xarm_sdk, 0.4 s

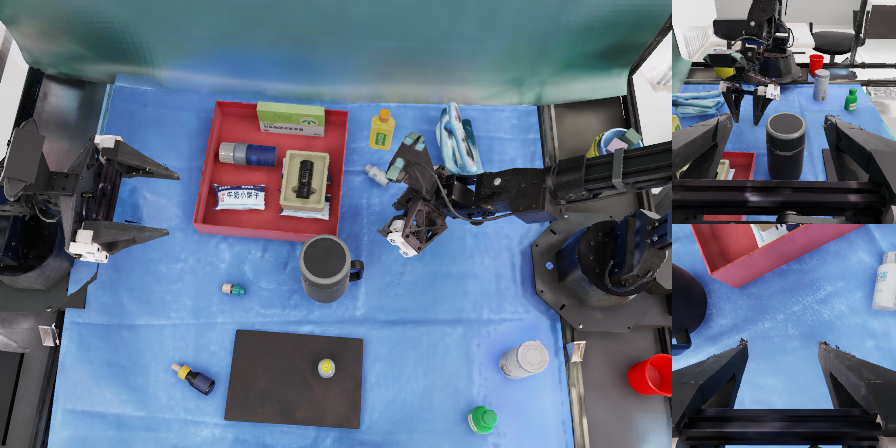R 72 -119 69, 13 57 -81, 88 -44 -17, 51. L -9 186 301, -3 -100 -6, -100 3 -1, 69. Camera -272 -29 942, 35 0 -94, 3 -100 1
right.set_servo_cartesian([71.6, -118.8, 69.0, -168.1, -34.0, 56.7])
right.set_gripper_position(624)
left.set_servo_cartesian([-9.3, 185.5, 300.9, -171.8, -86.4, -99.8])
left.set_gripper_position(842)

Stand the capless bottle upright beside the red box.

right.set_servo_cartesian([149.7, -119.1, 66.4, -183.3, -21.4, 52.7])
right.set_gripper_position(625)
left.set_servo_cartesian([-9.3, 185.5, 300.9, -173.1, -86.5, -98.5])
